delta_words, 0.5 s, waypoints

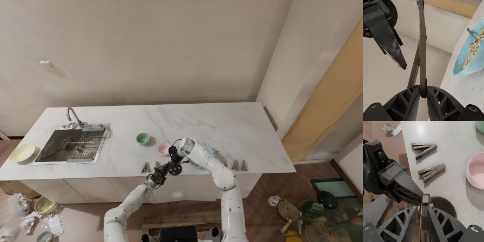R -89 1076 646, -50 86 8, 20 2 98, 11. L -114 1122 651, 66 -23 71, 41 91 -9, 8. Camera 1250, -1 72 69, 100 2 0

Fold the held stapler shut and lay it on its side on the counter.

R right 4 up 10 away 3 tipaway 1 tipleft 1 open 1 L right 1 down 2 near 1 tipaway 0 close 8
